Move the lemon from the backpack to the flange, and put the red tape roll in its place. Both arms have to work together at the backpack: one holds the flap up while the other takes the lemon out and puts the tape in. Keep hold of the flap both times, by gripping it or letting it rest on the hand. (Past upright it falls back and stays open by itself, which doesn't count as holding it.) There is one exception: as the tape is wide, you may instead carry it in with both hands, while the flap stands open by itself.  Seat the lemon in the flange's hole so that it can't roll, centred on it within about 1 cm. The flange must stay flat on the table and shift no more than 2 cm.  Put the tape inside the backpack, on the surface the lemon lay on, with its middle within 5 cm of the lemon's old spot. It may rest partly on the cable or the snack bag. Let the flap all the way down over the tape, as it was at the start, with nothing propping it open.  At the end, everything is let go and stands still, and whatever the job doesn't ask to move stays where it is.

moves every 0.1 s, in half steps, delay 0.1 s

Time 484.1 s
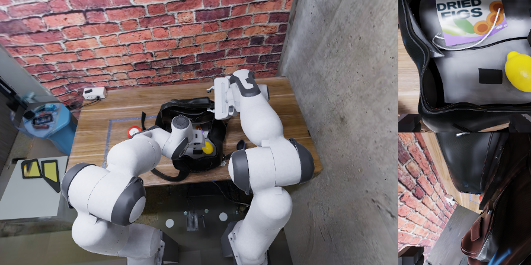C559 R506715430412542521501547411079e547639313 L484759386500599513600499507078e440639298

R502496498 L627570547513488495500
R502496498 L599558546508490497500
L576546543508492497500
L546528536506494499500
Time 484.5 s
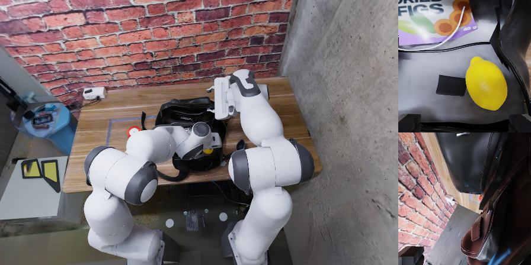C559 R506715430412542521501547411079e548639313 L501767390501598518599497512078e445644310

L527516529506496499500
L510506521
L498498514
R500504498 L495496509
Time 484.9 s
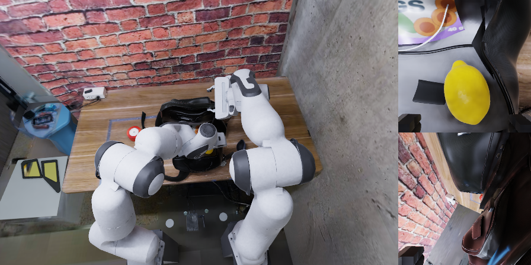C559 R506714430412542521501547412079e548639312 L507771393502598520599496513078e449648315

R500504498 L493496507
R500504498 L493496507
R500504498 L493496507
R500504498 L493496507
R500504498 L493496505
L496496504
